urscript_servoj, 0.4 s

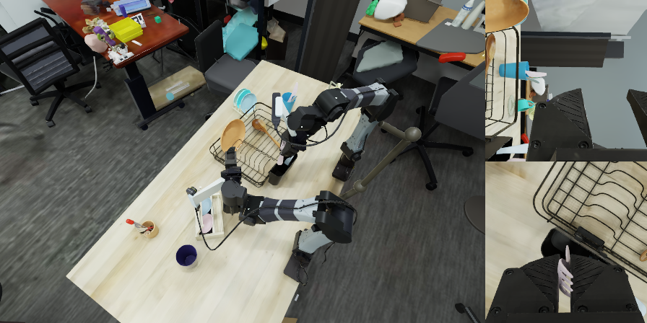R joints 56 90 100 -74 13 24, 242 23 260, 43 23 -87, 47 -88 0, 10. L joints 14 78 45 34 70 -91, 376 155 293, 56 -83 -1, 1 0 100, 47. Camera 63 583 1060, 29 -46 -84, -85 -53 0
servoj([0.9701, 1.5722, 1.7455, -1.2943, 0.2306, 0.4175]) # right
rq_move(229) # right
servoj([0.2440, 1.3632, 0.7834, 0.5904, 1.2244, -1.5845]) # left
rq_move(125) # left

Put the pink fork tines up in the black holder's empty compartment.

servoj([0.9846, 1.6439, 1.6557, -1.2177, 0.2300, 0.4364]) # right
rq_move(255) # right
rq_move(124) # left
